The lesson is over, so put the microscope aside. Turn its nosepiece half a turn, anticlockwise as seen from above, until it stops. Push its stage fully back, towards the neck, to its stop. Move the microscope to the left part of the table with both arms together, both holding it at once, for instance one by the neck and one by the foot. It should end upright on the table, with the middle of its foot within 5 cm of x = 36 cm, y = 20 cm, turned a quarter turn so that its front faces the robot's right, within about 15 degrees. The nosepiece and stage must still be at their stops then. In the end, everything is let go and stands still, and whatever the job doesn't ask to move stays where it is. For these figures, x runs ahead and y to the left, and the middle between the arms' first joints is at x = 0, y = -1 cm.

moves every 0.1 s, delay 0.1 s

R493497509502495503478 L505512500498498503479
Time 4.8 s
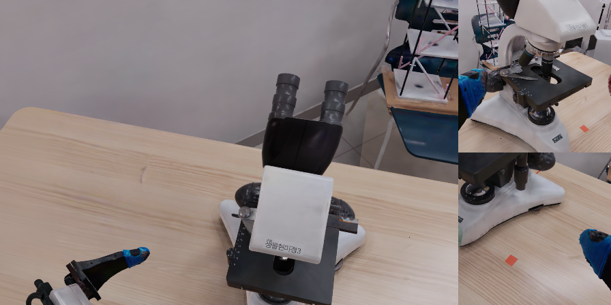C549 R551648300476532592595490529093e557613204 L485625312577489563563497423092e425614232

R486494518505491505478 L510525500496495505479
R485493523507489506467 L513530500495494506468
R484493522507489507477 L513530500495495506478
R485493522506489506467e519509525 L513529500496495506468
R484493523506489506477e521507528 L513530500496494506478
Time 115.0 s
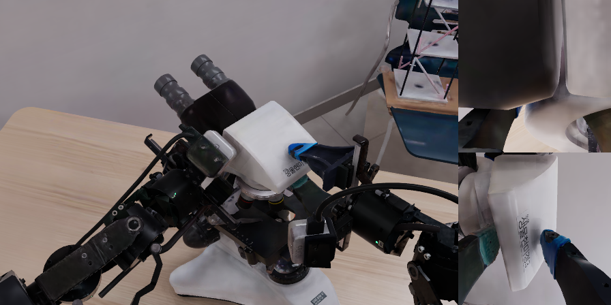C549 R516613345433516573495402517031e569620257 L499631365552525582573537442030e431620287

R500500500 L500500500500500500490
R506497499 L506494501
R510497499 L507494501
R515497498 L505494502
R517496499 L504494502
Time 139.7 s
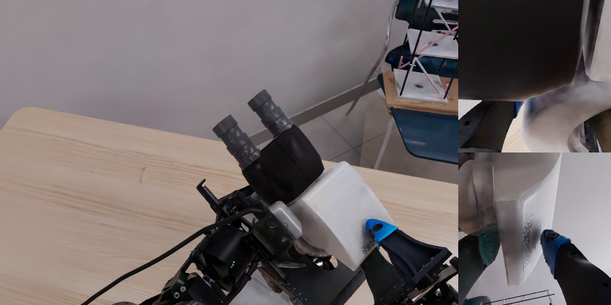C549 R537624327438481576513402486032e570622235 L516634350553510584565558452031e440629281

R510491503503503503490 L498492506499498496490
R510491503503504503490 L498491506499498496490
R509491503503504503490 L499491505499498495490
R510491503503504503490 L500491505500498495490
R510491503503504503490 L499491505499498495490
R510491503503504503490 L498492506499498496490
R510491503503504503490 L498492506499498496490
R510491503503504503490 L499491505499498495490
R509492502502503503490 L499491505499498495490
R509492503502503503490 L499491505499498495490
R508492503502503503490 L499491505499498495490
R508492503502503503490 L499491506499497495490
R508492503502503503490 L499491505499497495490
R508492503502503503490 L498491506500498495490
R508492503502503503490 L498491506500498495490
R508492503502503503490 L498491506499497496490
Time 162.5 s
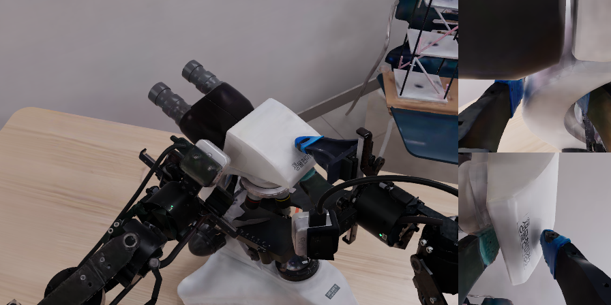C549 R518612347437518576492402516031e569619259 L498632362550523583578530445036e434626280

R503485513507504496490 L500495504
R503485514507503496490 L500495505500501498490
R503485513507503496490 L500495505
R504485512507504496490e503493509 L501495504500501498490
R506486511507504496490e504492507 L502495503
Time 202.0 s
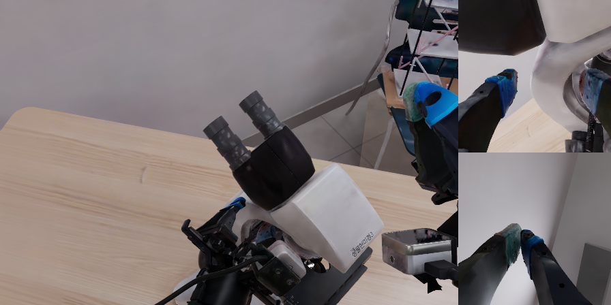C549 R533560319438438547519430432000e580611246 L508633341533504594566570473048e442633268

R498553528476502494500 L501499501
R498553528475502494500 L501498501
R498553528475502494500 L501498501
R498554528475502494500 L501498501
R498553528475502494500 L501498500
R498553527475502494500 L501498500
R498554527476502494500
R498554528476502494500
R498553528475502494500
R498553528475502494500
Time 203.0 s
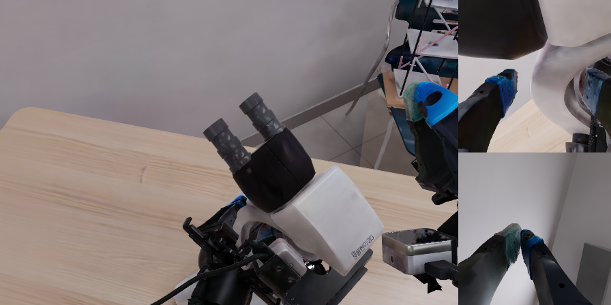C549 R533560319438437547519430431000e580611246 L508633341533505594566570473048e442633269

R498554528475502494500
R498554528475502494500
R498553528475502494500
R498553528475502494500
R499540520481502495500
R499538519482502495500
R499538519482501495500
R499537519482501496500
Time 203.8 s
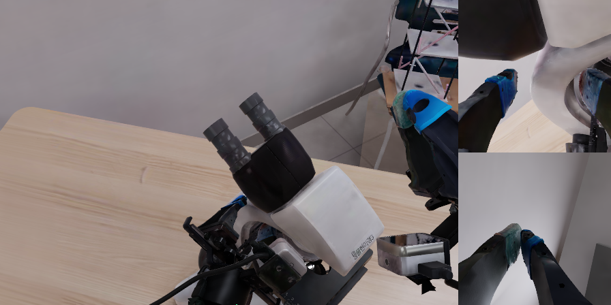C549 R533564322437442551518425436000e580611245 L508633341533504594566570473048e442633269

R499537519482502496500
R498537519482501495500
R498537519482501495500
R499537519482501496500
R499537519482501496500
R499537519482502495500
R499537519482502495500
R498537518482501496500
R498537519482501496500
R498537519482501496500
R499536518483501495500
R498536518483501495500
R498537519482501496500
R499537519482502496500
R499537519482502496500
R498536519482501495500
R499537519482501495500
R499536519482501496500
R498537519482501496500
R498537519482501496500
R499537519482502495500
R499537519482502495500
R498536519482501496500
R498536519482501496500
R498537519482501496500
R498537519482501495500
R498537518482501495500
R499537519482502496500
R499537519482501496500
R498536519482501496500
R498536519482501495500
R498537519482501495500
R499537519482502496500
R499537519482502496500
R498536518482501496500
R498536519482501496500
R498537519482501495500
R499537519482501495500
R499536519482501496500
R498537519482501496500
R498537519482501495500
R498537519482502495500
R499537519482502495500
R499537519482501496500
R498537519482501496500
R498537519482501496500
R498536518482501496500
R499536519482501495500
R498537519482501495500
R498537519482502496500
R499537519482502496500
R499536519482501496500
R498537518482501495500
R498537518482501495500
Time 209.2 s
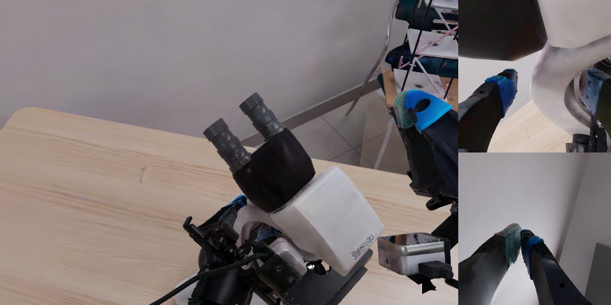C549 R533564322437441551518425436000e580611245 L508633341533505594566570473048e442633268

R498537519482501496500
R498537519483501496500
R498536518483501495500
R498536518482501495500
R499537519482501496500
R498537519482501496500
R498537519482501495500
R498537519482501495530 L498500494
R499537519482501496530 L495500488
R499537519482502496540 L494499485
R498537519482502495536 L495501487
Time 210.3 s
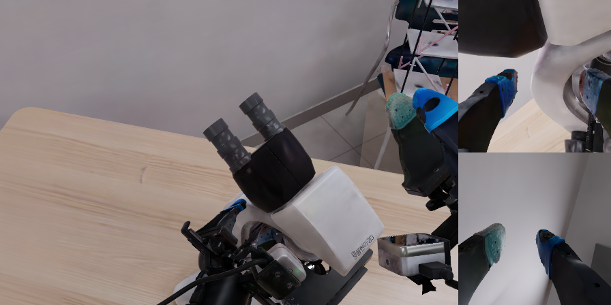C549 R533564322437441551518426436037e580611245 L508632338534504594566570473048e441633267

R498537519482501495523 L496501489
R499537519482501496508 L498503492e499501487
R499536519482501496532 L498504492e500501486
R498536519482501496531 L497504493
R498537519482501495517 L498503492
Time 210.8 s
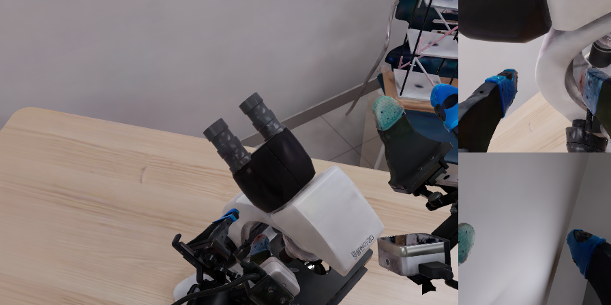C549 R533564322437441551518426436088e580611245 L506631334533503594567570474048e440633262

R498537519482502495500 L498503492
R498537519482502496500 L498503492
R498537519482501496500 L499503495
R498537519482501495500 L500504497e501501494
R499537519482501495500 L501504498e501501494
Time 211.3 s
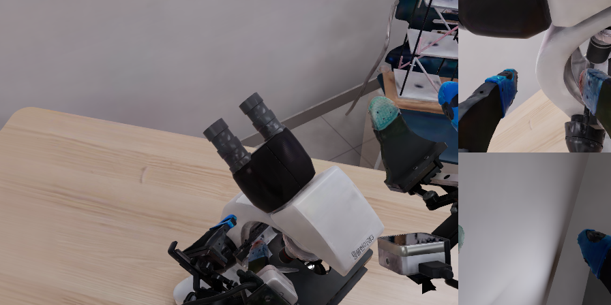C549 R533564322437441551517426436090e580611245 L505631332533503594567570475048e439633260

R498537518482501496500 L500504498
R498537519482501496500 L500503499
R498536519482501496500 L500503499
R498536518482501495500 L500503499
R498537519482501495500 L501503498
R498537519482501496500 L501503499
R498537519482501496500 L500503499
R499537519482501495500 L501502499
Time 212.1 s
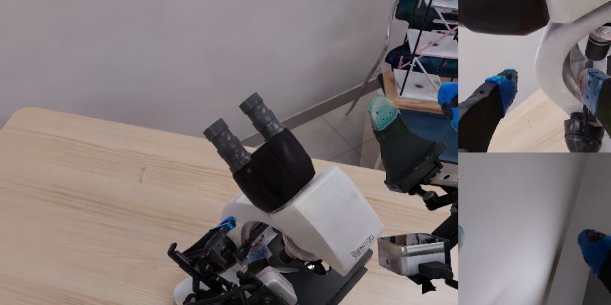C549 R533564322437441551517426436090e580611245 L505631332533503594567570474048e439633259

R499537519482501495500 L500502499
R499537519482502496500 L500502499
R498537519482502496500 L500503499
R500500500500500500500 L500500500
hold
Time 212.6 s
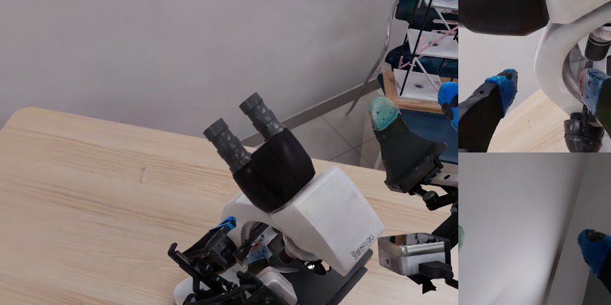C549 R534561320438437547519431430090e580611245 L505631332533503594566570474048e439633259

R497517511491500497500
R496532521483501496500
R496533522482501496500
R496533522482501496500
R496533522482501496500
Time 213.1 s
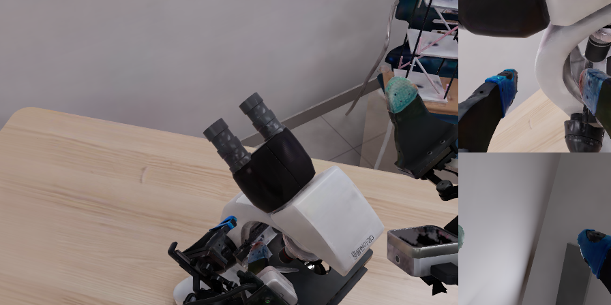C549 R534556316439432541520437425090e580611245 L505631332533503594566570474048e439633259

R497532523482501496500
R497532523482501496500
R497533523482501496500
R502547520478501496500
R507561518474500495500
R508567517472500494500
R509567514472500496494
R510569512471499496494e497499475
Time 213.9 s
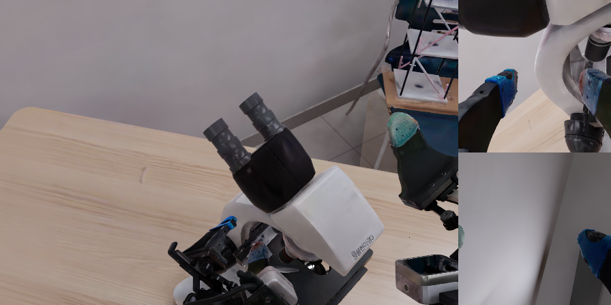C549 R537567315438438547520429433088e581609239 L505631332533503594566570474048e439633259

R508566512472499496500e495503480
R510564511472499498500
R510567508471498498500
R508565507472498498500
R507566505472498498494e494502485
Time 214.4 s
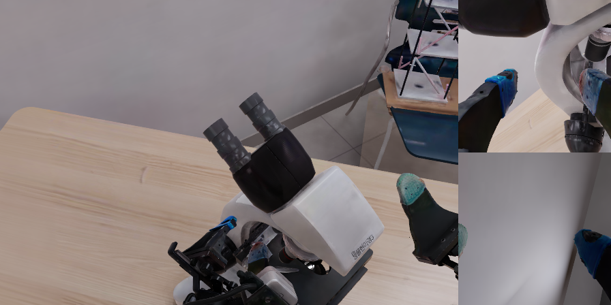C549 R542583314436448556520418446085e580609231 L505631332533503594566570474048e439633259

R506569503470497498494e492505486
R505565504471498500500
R502565503471497499500
R499570501469496499500
R498567500470496500500
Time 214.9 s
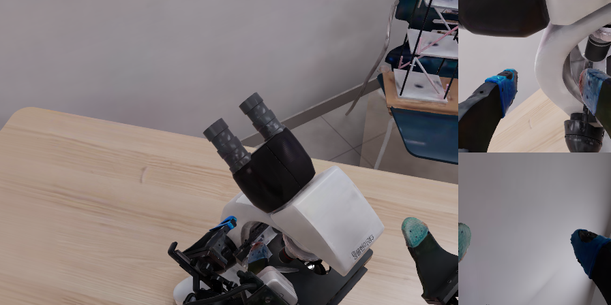C549 R546598313435460564519409462079e579610227 L505631332533503594566570474048e439633259

R496568498470496500492
R495571497468496499492
R494568496469496499500e495503494
R494568494470496500500e495505495
R494570493469497501500
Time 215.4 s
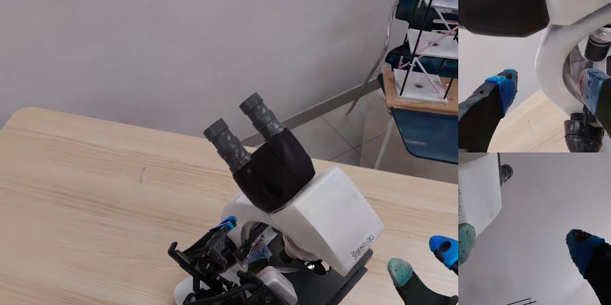C549 R545614313433475570517403481072e578610225 L505631332533503594566570474048e439633259

R494567492469497500500
R494562491472496500493
R495559491474497501493
R495556490475497501500
R495552489476496501500
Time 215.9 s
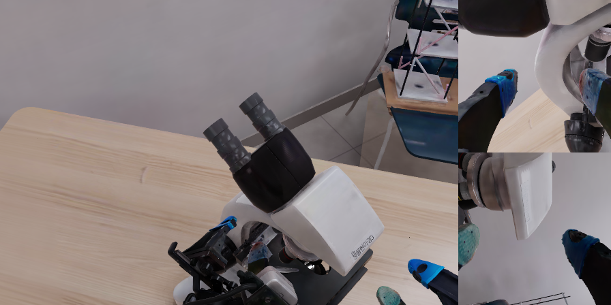C549 R544628313432487572517401498066e576612226 L505631332533503594566570474048e439633259

R495547489478496500500
R495544488480497500500
R495543488481497501500
R494543487481497502500
R495543488481497501500
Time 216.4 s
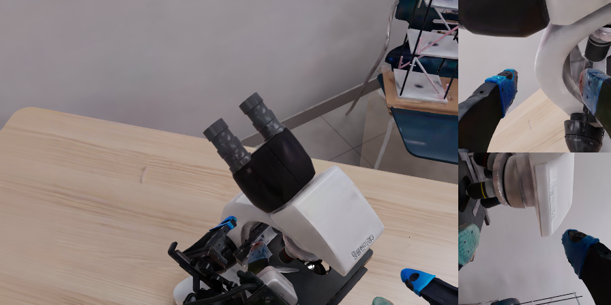C549 R544633313432490573517401502065e575614227 L505631332533503594566570474048e439633259

R494542487481496501500
R495542487481497501500
R495539487482497501500
R494536487482497501500
R494534488482496501500
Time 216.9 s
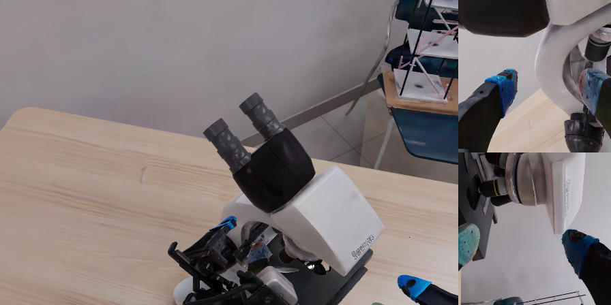C549 R544636313432490573516401502065e574616227 L505631332533503594566570474048e439633259

R494534488481496501500
R495534488481497501500
R494535487481497501500
R494534487482497501500
R495534487482497501500
R495534487481497501500
R494534487481496502500
R495534488482497502500
R495534487482497501500
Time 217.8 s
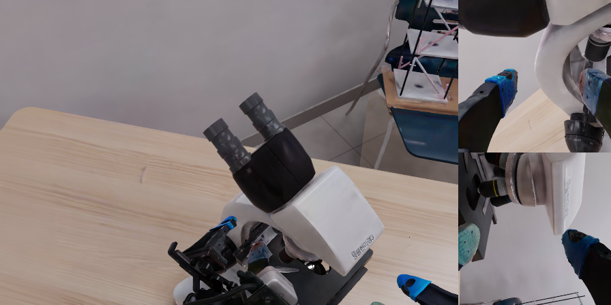C549 R544636313432490573516401502065e574616228 L505631332533503594566570474048e439633259

R494534487481497501500
R495533487481497501500
R500500500500500500500
hold
R497516496490498501500
R494531492482497502500
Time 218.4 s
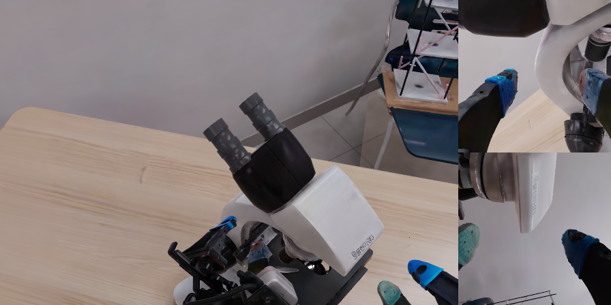C549 R546628315434480572514402486065e574617228 L505631332533503594566570474048e439633259

R494533491482496502500
R494534491482496502500
R494534492482497501500
R495534492481497502500
R495534492482497502500
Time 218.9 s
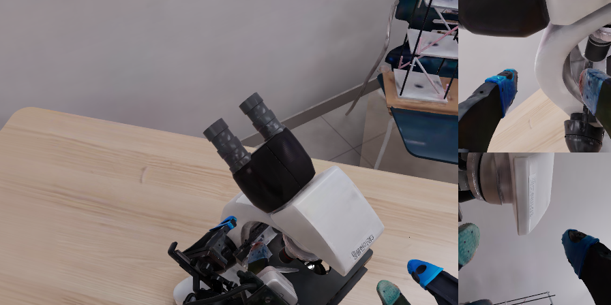C549 R545628315434480572515402486065e573617229 L505631332533503594566570474048e440633260

R490532498482497501495 L501505506499499500500
R485529505482497501495 L502510513497498501500
R482527507483497501495 L502511517496497502500
R481527507483496501500 L503508518497497502500
R481530505482496501500 L504507518497498501500
R483530504483497500500 L504506517497499500500
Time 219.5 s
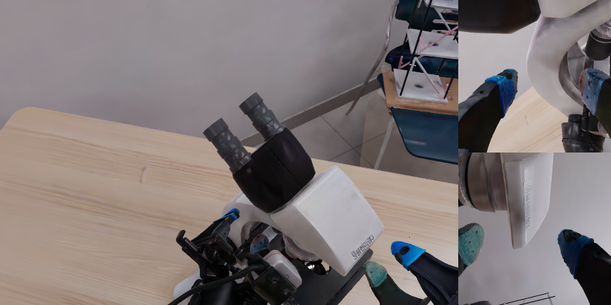C549 R541625321435478573516402485059e572619232 L506636339530510595565570472048e443634263

R484532503482496500495 L504503515497502498500
R485534503482496499495 L505501514498505497500
R485534503482497499495 L504499514499505497500
R485535503482497499500 L503501514498505497500
R487536500482496499488 L504499508499503498492
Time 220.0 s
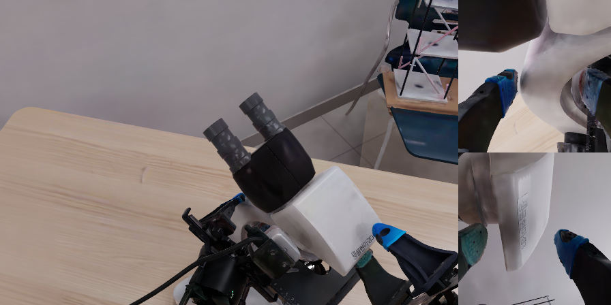C549 R536623326435478573516402485052e571621235 L509637346537513592567565464047e444634268

R491537496482497499489 L505497504500501500492
R493538494481497499460 L506495501500501500493
R493539494481497499460 L507494499
R494533494484497500470 L507493498
R494531494485497500470 L509490497501501499500
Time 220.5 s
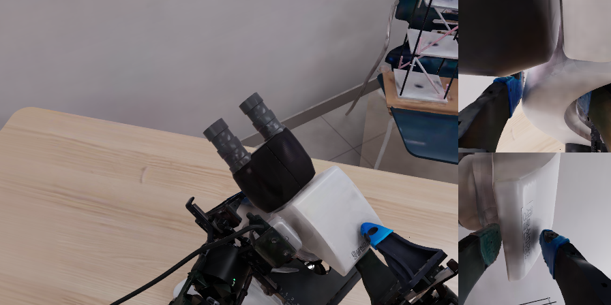C549 R535624327434480573514402486030e571621236 L510635347538514592567565463038e445634270

R494527495486497501470 L507492497
R494524496487497502490 L505495498502501499500
R494522496488497502490 L503497499
R495519497489497502490 L503497498
R495518497489497502490 L504497498
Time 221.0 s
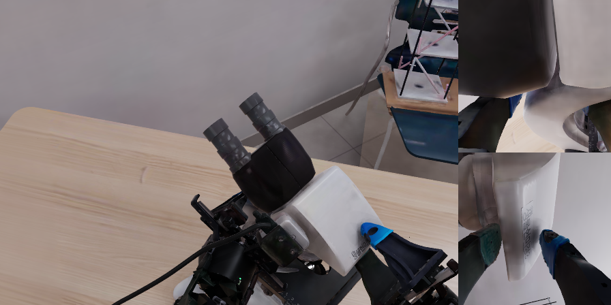C549 R535624327434480573514402486030e570621236 L512633346538512592567565463038e446634270

R495516497490498503490 L503498498501501499462
R495513498491498503490 L503498499501501499462
R495514498491498503490 L503499499500501499469
R495514498491498503490 L502499499500501500469
R495514498491498503490 L502499499500501500469
R495514498491497503490 L502499499
R495514498491497503490 L502499499
R495513498491498502490 L502499499
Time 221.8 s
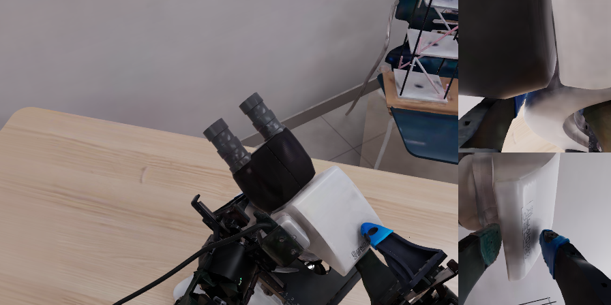C549 R535624327435480573515402486030e570622236 L512633346538512592567565464031e446634270

R495513498491498502490 L502499499
R495513498491498502490 L502499499
R495513498491497502490 L502499499
R495514498491497502490 L502499499
R495514498491497502490 L502499499
R496513498492498502490
R495514498492498502490
R495513498492497502490
R496513498491497502490
R497508500493498503490 L502496500502501499490
R498503502495499504490 L502493500503501498490
R499498503497499504490 L502491500503501498490
R500493504499499505490 L502490501504501498490
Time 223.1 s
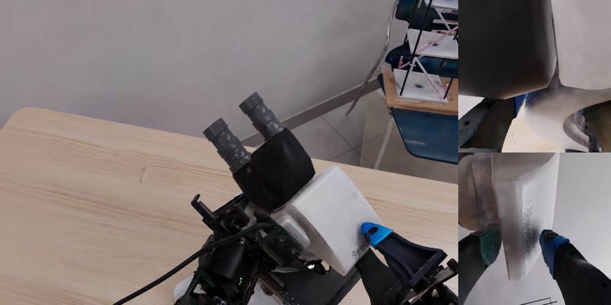C549 R535624327434480573515402486030e570622236 L512633346538512592567565464031e446634270

R499492504499499504490 L502490501503501497490
R498492505498500504490 L501490501503501497490
R496490505498500503490 L500490502502501497490
R494489506498499503490 L499490503502501496490
R493488507498499502490 L497489504501501496490
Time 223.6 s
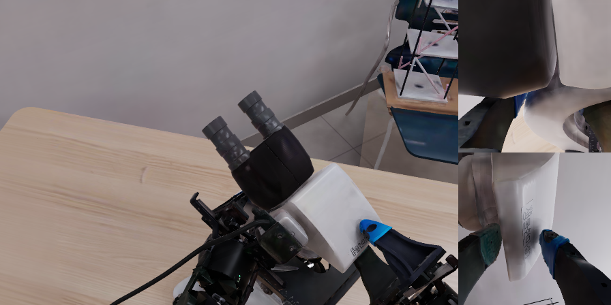C549 R535624328434481573515402488030e570622237 L511633347538512592568564463031e446634271

R491486508498499501490 L496488505501500496490
R490485509497499501490 L495488506501500496490
R490485509497499501490 L495488506501500495490
R489484509498499501490 L495488507501501495490
R488484510498499501490 L494489507500501495490
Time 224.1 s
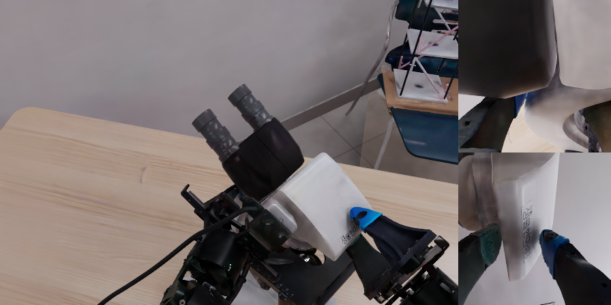C549 R532621331433487573511401492030e571621239 L508632350539514591571559461031e445634271

R487483510498499500490 L494489507500501496490
R487483510498500500490 L494489507500500496490
R487483510498500500490 L494489507500501496490
R486483511498499500490 L493489508500501495490
R486483511499499500490 L493489508500501495490
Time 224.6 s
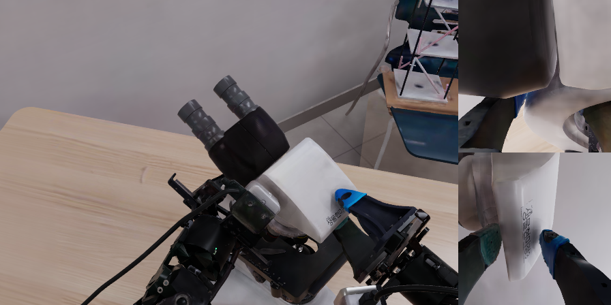C549 R528618335433494574505400497030e571621243 L505631353540517590574553458031e443633273

R486483510499499500490 L493490507500501496490
R486483510499499500490 L494490507500501496490
R486483510499499500490 L494490507500501496490
R487484510500500500490 L494490507500501496490
R487484509500500500490 L494490506501501496490
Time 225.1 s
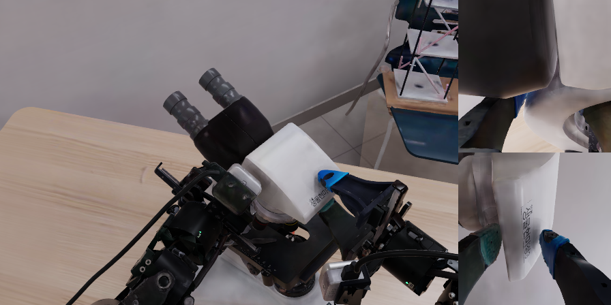C549 R523615339432502574500400502030e571621248 L501631356540520589576547455031e442632274

R490485506 L497491504502501497490
R490486506501499501490 L497491504502501497490
R490487507500499500490 L497491504501501497490
R491487505 L497491503
R491488505501500501490 L498491503502501498490
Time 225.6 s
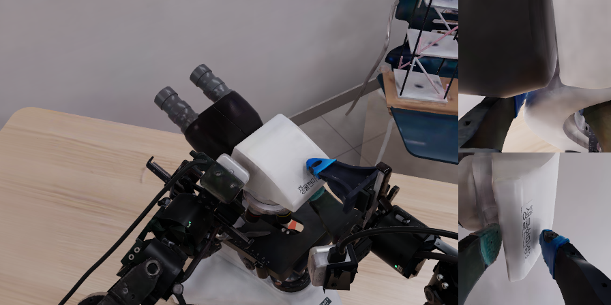C549 R521614341433506574497400505030e571620252 L499631358541521589578543454031e441632274

R490489506500500500490 L497491504501501497490
R491489505 L498491503502501498490
R492491504 L499491502502501498490
R493491504500499501490 L499491502502501498490
R492492504 L498491502502501498490
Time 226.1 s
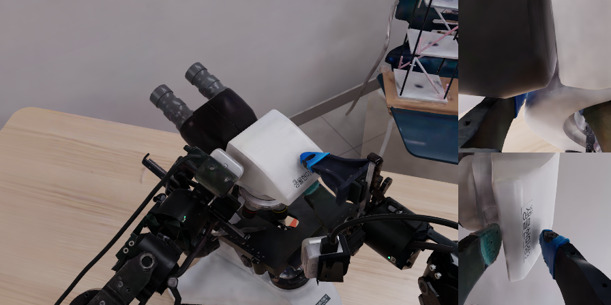C549 R519614343433509574494400507030e570620254 L498631360541522588578541453031e441631275

R493493503500499501490 L499491501502501498490
R494494502 L500492500503501498490
R495494501 L501492500503501498490
R495494501 L501492500503501499490
R495494501 L501492500503501499490
